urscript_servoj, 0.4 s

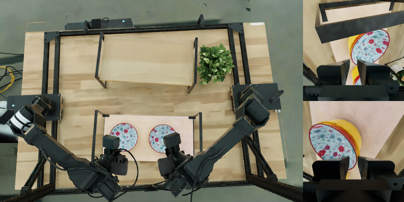R joints 41 121 103 -65 28 25, -218 -77 117, 29 38 -88, -91 -16 -38, 14. L joints -46 115 97 -69 -29 -31, -213 118 133, 31 -36 -88, 92 -13 38, 15. Camera -185 -20 1029, 19 0 -98, -5 -100 -1
servoj([0.7205, 2.1205, 1.8048, -1.1382, 0.4973, 0.4349]) # right
rq_move(209) # right
servoj([-0.8055, 2.0117, 1.6952, -1.1993, -0.5014, -0.5481]) # left
rq_move(208) # left

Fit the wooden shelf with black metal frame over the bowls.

servoj([0.6299, 1.9143, 1.6992, -1.1698, 0.4287, 0.1439]) # right
rq_move(115) # right
servoj([-0.6634, 1.7736, 1.6003, -1.2192, -0.4101, -0.1287]) # left
rq_move(113) # left
